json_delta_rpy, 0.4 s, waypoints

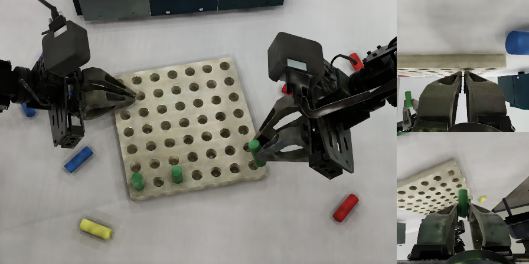R 263 -72 86, -13 67 -73, -97 7 23, 12. L 361 106 27, 17 -82 -55, 98 20 0, 2. Camera -1 5 702, 42 0 -91, 0 -100 0

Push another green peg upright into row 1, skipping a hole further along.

{"right": {"position": {"x": -9.2, "y": 33.8, "z": -14.7}, "rotation": {"roll": 9.5, "pitch": -5.7, "yaw": 8.5}, "grip": 0.00}, "left": {"position": {"x": -8.0, "y": -0.2, "z": -11.6}, "rotation": {"roll": 1.6, "pitch": 1.8, "yaw": 0.0}, "grip": 0.03}}
